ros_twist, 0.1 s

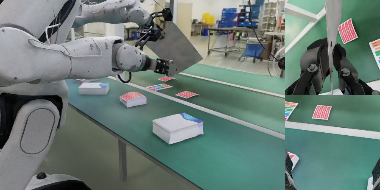R 351 -233 196, 95 17 -27, 17 -99 -1, 120. L 656 95 274, 83 10 -55, -32 -72 -62, 2. Camera -267 -864 370, 60 73 -31, 77 -64 0

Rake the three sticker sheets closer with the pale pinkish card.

right_twist: {linear: {x: 0.000, y: 0.000, z: 0.000}, angular: {x: 0.00, y: 0.00, z: 0.00}}
right_gripper: {position: 0.120}
left_twist: {linear: {x: -0.085, y: -0.022, z: -0.119}, angular: {x: 0.00, y: 0.18, z: -0.57}}
left_gripper: {position: 0.000}
